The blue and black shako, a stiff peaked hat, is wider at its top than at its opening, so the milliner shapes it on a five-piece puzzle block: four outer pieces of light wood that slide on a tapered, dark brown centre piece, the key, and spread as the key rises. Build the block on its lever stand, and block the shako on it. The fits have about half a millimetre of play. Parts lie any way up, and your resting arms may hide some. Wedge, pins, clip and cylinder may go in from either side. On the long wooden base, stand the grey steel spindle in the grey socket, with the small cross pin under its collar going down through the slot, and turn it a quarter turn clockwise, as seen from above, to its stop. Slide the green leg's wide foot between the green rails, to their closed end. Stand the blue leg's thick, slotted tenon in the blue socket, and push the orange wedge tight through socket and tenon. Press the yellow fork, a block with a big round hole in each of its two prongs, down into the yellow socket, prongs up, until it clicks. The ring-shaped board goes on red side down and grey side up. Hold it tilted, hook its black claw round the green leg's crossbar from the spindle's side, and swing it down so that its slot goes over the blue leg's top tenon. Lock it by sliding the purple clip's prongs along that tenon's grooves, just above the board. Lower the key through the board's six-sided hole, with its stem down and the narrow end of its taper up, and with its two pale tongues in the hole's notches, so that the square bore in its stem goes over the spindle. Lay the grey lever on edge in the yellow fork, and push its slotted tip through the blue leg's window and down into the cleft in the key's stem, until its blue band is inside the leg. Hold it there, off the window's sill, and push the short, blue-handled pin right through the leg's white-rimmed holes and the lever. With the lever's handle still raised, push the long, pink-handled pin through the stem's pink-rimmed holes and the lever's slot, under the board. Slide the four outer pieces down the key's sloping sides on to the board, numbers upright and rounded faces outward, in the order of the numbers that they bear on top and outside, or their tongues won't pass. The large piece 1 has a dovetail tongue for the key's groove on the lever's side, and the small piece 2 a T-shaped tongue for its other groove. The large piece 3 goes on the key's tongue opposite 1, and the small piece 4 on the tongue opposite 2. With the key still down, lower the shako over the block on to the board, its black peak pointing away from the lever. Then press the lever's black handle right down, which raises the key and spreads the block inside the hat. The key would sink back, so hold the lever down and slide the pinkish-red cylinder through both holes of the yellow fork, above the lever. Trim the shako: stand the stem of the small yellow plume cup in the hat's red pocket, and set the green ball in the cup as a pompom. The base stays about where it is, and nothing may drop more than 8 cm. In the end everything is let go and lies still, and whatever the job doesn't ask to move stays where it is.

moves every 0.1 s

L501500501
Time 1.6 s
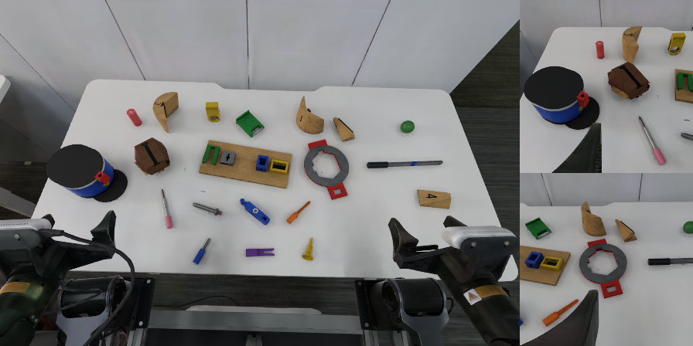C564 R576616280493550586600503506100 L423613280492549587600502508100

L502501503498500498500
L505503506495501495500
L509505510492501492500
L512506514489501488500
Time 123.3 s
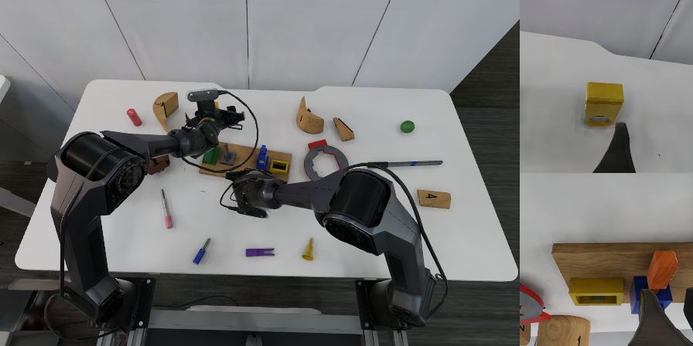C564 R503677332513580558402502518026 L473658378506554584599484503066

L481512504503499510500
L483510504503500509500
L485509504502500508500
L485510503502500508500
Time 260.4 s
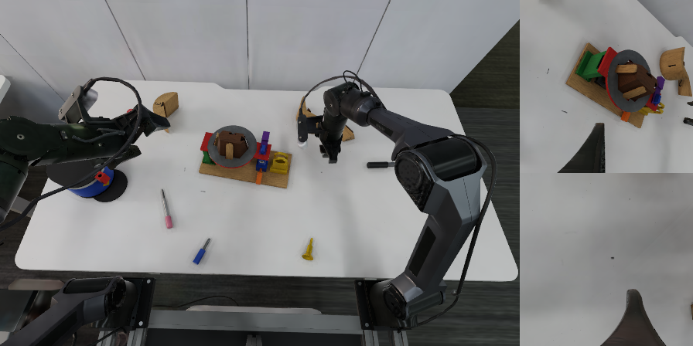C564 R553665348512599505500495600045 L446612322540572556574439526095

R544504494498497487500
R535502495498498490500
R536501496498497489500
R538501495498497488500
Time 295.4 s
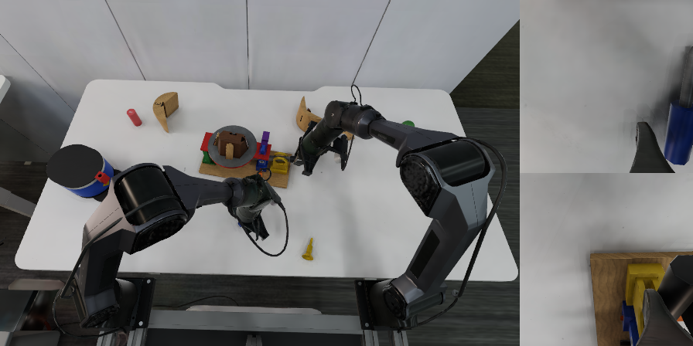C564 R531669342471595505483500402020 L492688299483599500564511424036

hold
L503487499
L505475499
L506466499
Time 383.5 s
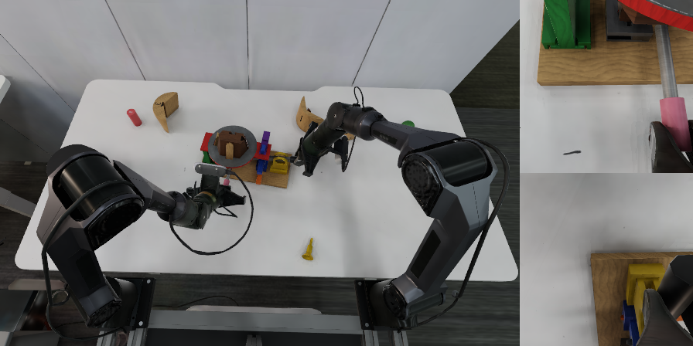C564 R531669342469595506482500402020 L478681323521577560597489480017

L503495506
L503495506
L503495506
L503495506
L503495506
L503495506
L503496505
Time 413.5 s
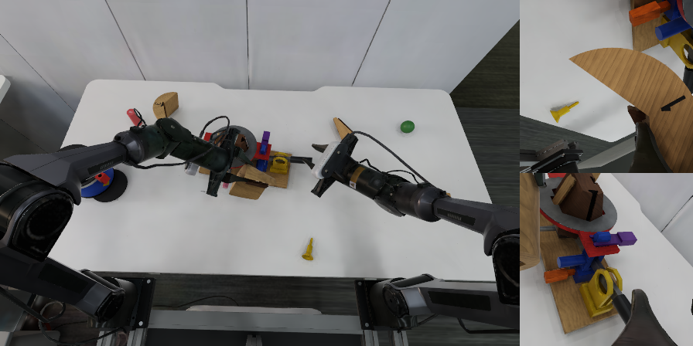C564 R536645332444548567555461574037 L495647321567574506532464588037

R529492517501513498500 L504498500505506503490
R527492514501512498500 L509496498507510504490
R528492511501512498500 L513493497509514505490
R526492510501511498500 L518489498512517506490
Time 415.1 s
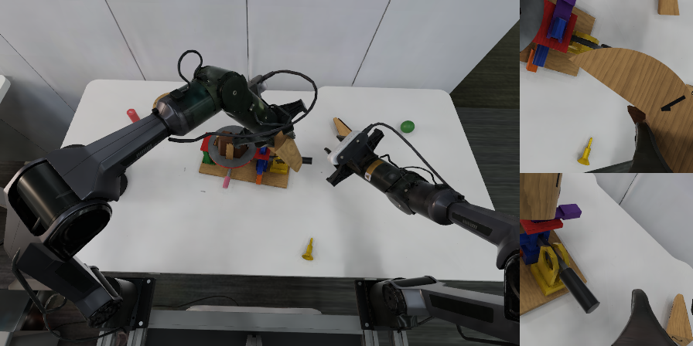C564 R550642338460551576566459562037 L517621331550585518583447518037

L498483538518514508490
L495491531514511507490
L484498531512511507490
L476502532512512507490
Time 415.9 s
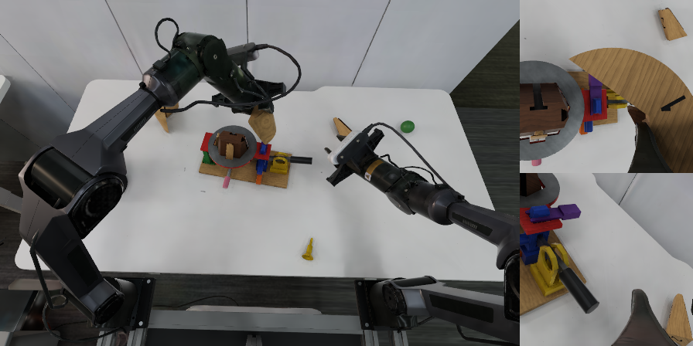C564 R550642338460550576567459562037 L503620348544587525590460482037

L478508511512514506490
L477507507514515507490
L477508503517517509490
L479509501517516510490
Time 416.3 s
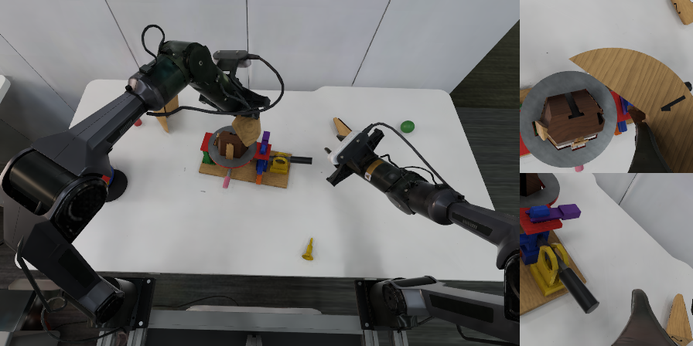C564 R550642338460550576567459562037 L495624347540588526588470463037

L486505503514511507490
L490505502513510507490
L493504500512510507490
L495504500511509506490
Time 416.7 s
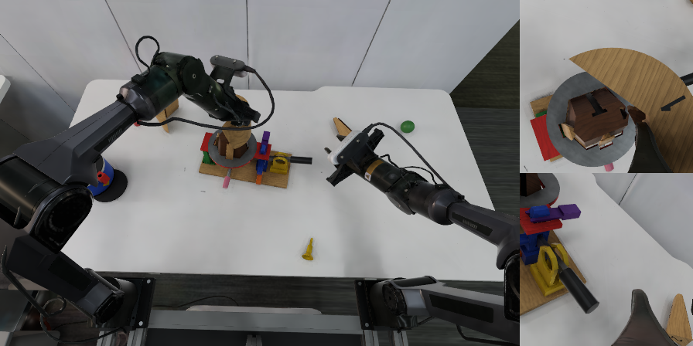C564 R550642338460550576567459562037 L491626345536588530585481452037

L498504499510509506490
L500503499510508505490
L500503499510507505490
L501501501508505503490
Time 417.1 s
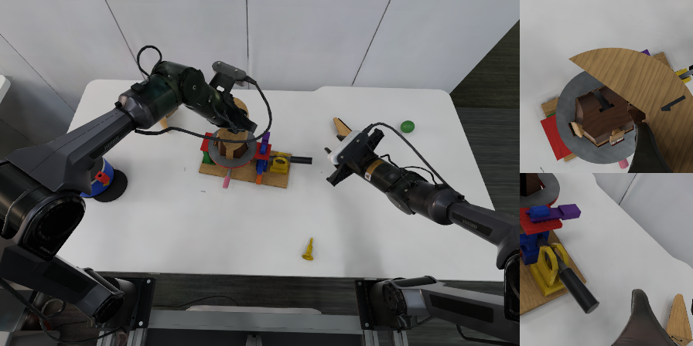C564 R550642338460550576567459562037 L489628343534588533583489445037

L502502502507505502490
L503503502507505502490
L503502502507505502490
L503500503506504501490
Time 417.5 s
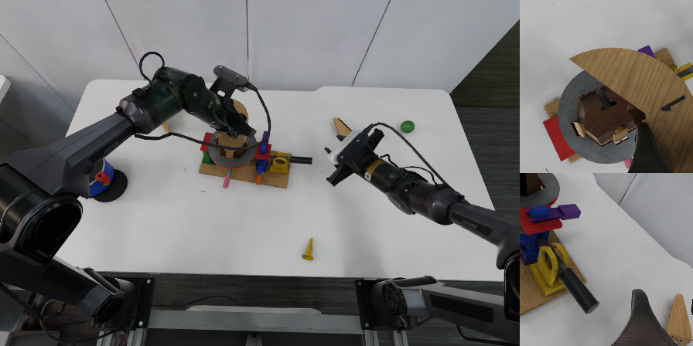C564 R550642338460550576567459562037 L489630343533588534581492442037

L504498504505503500490
L504497504505502500490
L503497504505502500490
L504497504504501500490
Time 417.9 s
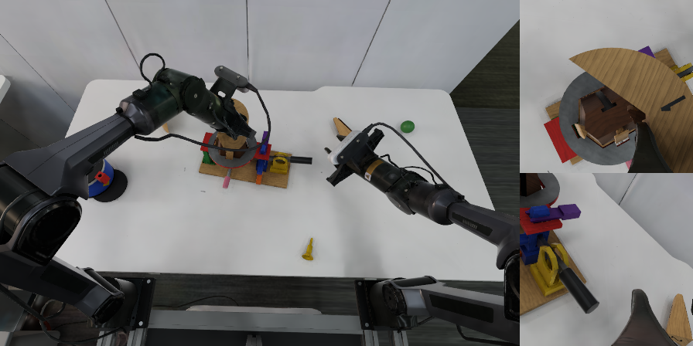C564 R550642338460550576567459562037 L489630343533588535580493441037

L503498504503501500490
L502499503
L501499502
hold
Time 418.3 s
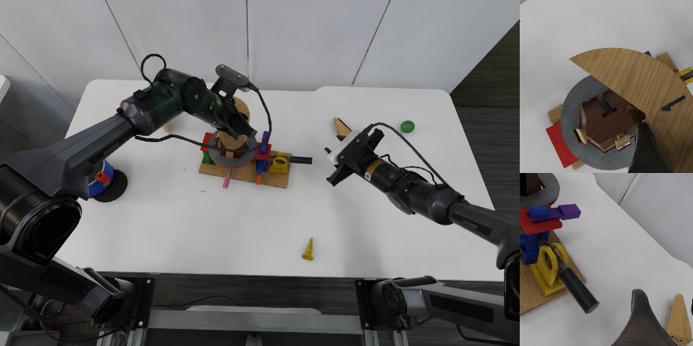C564 R550642338460550576567459562037 L490630343533587536580494440037

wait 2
L501500500
L501501500
L501502499501501500490
L501503499
L501504499500501501490
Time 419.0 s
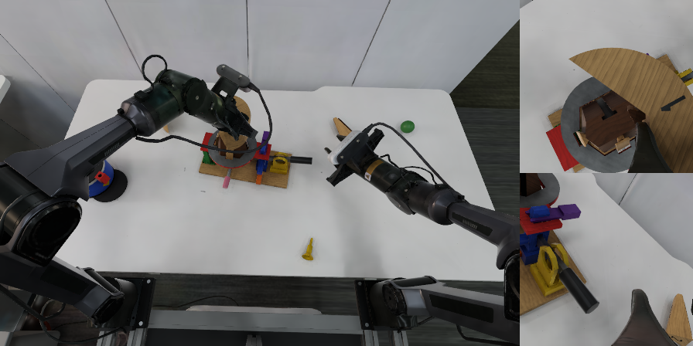C564 R550642338460550576567459562037 L490630344534587537579495439037

L500504498
L500505497499501501490
L500505497499501501490
L501508497
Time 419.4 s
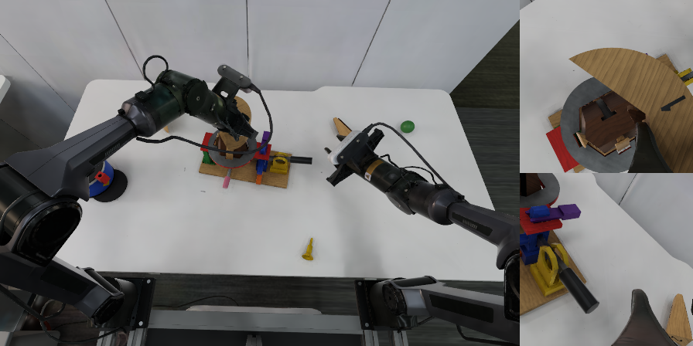C564 R550642338460550576567459562037 L491630343534587537579496439037

L501510497
L501512497
L501513498
L500511498
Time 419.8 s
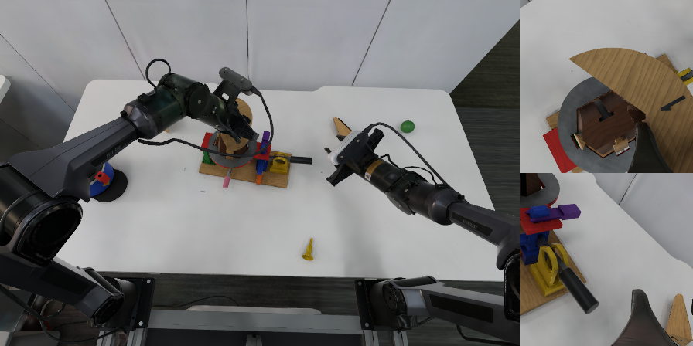C564 R550642338460550576567459562037 L491631343534586538579496438037

L500509498
L499508498
L499508499
L499508499
L499508498
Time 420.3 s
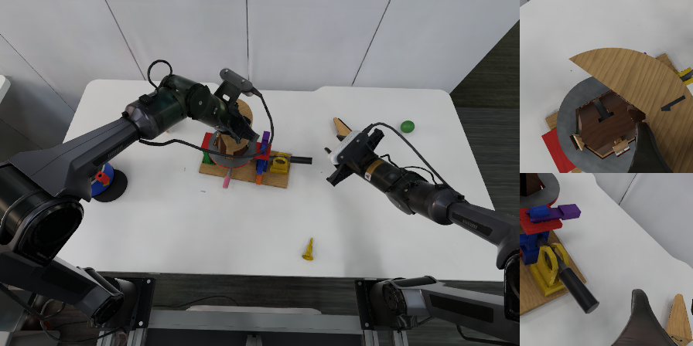C564 R550642338460550576567459562037 L491632343534586537579496438037

L499507498
L499504499
hold
hold
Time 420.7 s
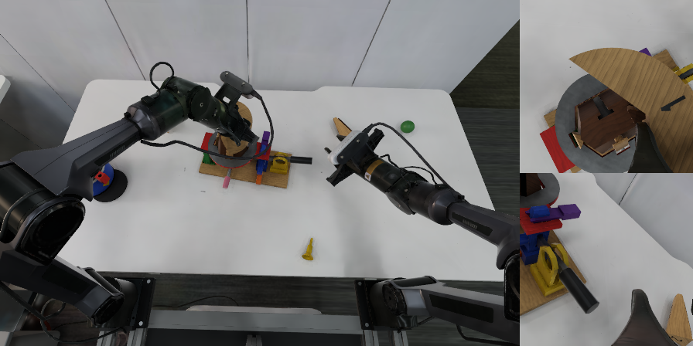C564 R550642338460550576567459562037 L491633343533587536579496438037

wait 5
L499500500
L499501501
hold
L499502501
L500503500
L500504500
L501505500
L501505500
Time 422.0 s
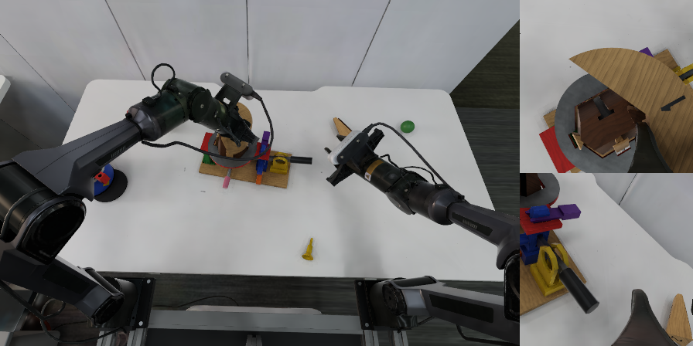C564 R550642338460550576567459562037 L491634343533587536579496438037

L501504500
L501505499
L501506499
L501506499
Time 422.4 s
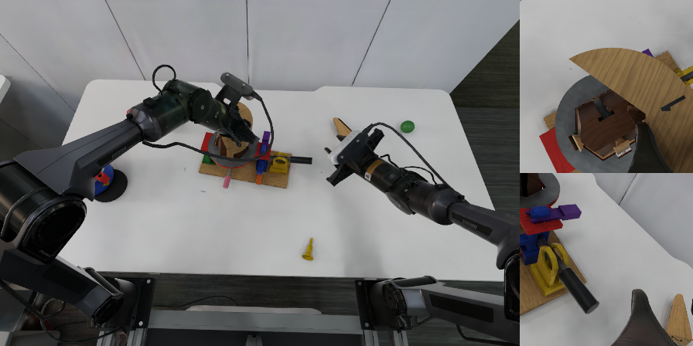C564 R550642338460550576567459562037 L492634343533587537579496438037

L500506498
L500506498
L500506498
L500505498
L500506498
L500505498
L500505498
L500505498
L500505498
L500504498
L500504498
L500504498
L500504498
L500504498
L500503498
L500503498
L500503498
L500503498
L500503498
L500503498
L500503498
L499499500
L499494502498499501490
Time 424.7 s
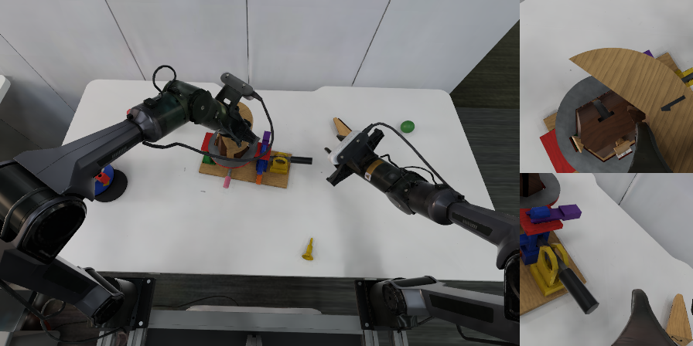C564 R550642338460550576567459562037 L492634343534586538579496438037

L499491502498498501490
L499489503498497501490
L499489503
L499490502
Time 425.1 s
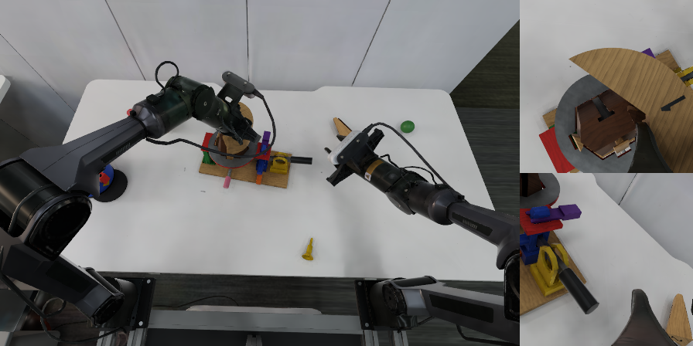C564 R550642338460550576567459562037 L492634344532588536580495440037

L498490502
L498490501
L498490502
L498490502
L498490501
L498490501
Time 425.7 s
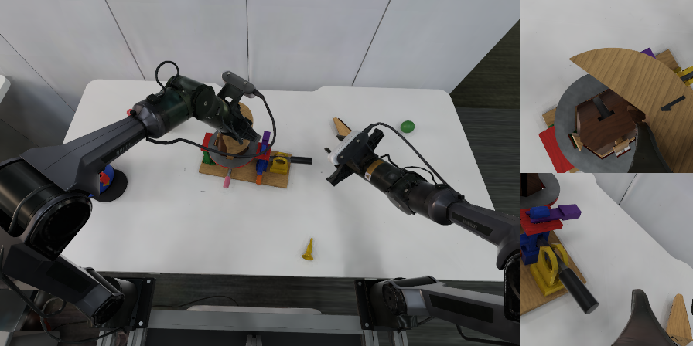C564 R550642338460550576567459562037 L492634343532588535580495440037

L499490502
L499491502
L500492503
L500492503
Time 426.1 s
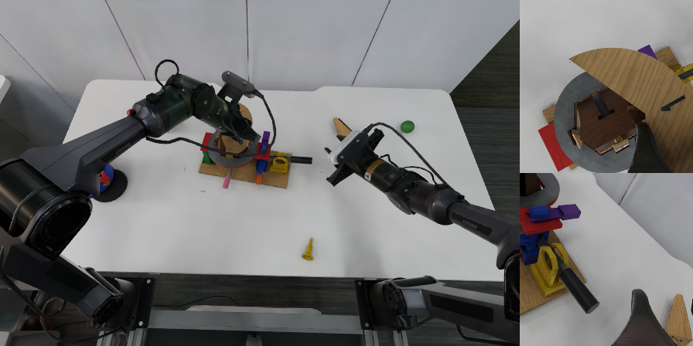C564 R550642338460550576567459562037 L491634343531589534580495440037

L501493503
L501493503
L501494503
L501495502
L500495502
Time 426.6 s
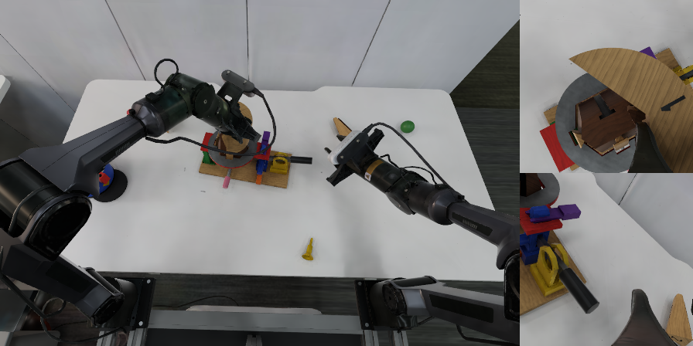C564 R550642338460550576567459562037 L492633343531588535580495440037

L500496502
L500498502
L500499501
hold
hold
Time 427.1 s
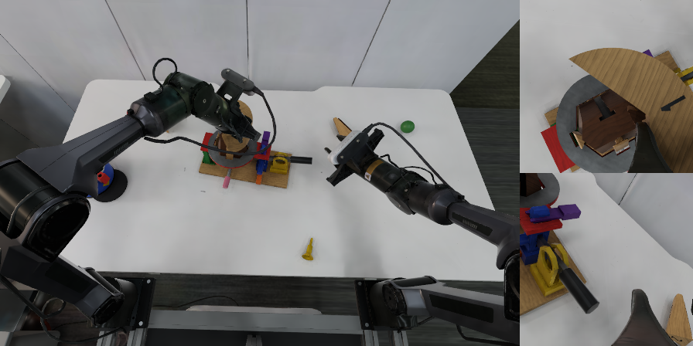C564 R550642338460550576567459562037 L492632344532588536580496440037

hold
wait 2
L500501498501501500490
L499501497
L499503496501502500490
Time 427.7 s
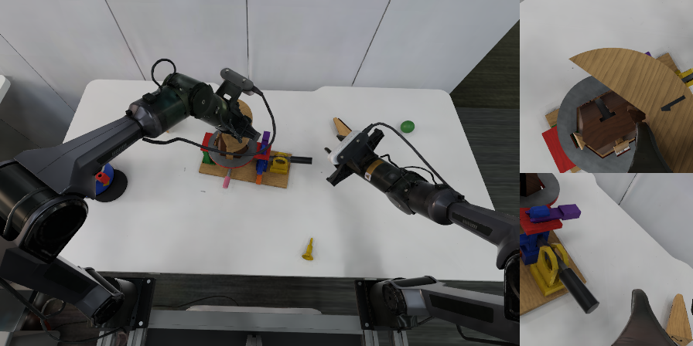C564 R550642338460550576567459562037 L492632344532587537580496440037

L499505495501503500490
L499504496
L500503498
L501502498
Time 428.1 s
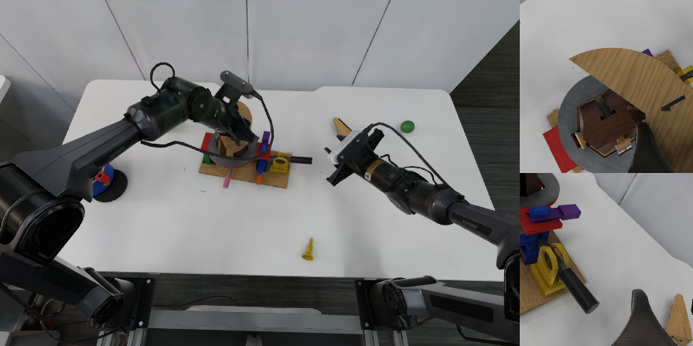C564 R550642338460550576567459562037 L491633343532587538579497438037

L502501498
L501502498
L501501498
hold
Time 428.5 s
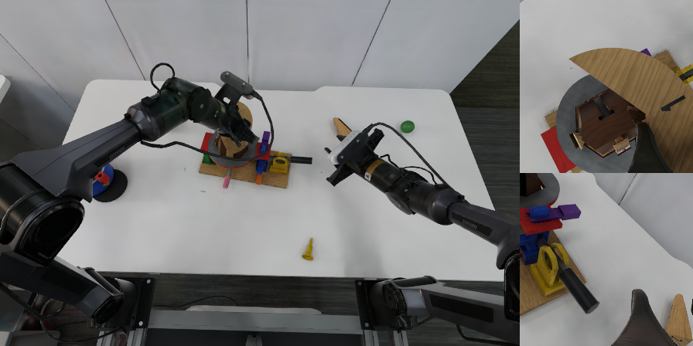C564 R550642338460550576567459562037 L491633343533587537578497438037

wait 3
L500501499
L499501500
hold
L500501500
L500502500
L500503500
